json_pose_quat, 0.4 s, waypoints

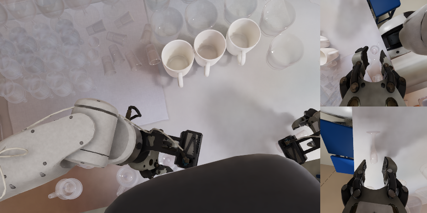R 230 -371 35, -2 12 -99, 97 24 1, 47. L 232 -11 173, -23 -51 -83, -92 40 1, 30. Camera 189 18 971, 20 -4 -98, -21 -98 0
{"right": {"position": [0.230, -0.371, 0.035], "rotation": [0.044, -0.615, -0.787, -0.040], "gripper": 0.047}, "left": {"position": [0.232, -0.011, 0.173], "rotation": [0.247, 0.524, -0.800, 0.155], "gripper": 0.030}}

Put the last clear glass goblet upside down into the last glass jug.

{"right": {"position": [0.227, -0.369, 0.020], "rotation": [0.047, -0.618, -0.784, -0.037], "gripper": 0.005}, "left": {"position": [0.231, -0.011, 0.128], "rotation": [0.251, 0.520, -0.800, 0.163], "gripper": 0.000}}
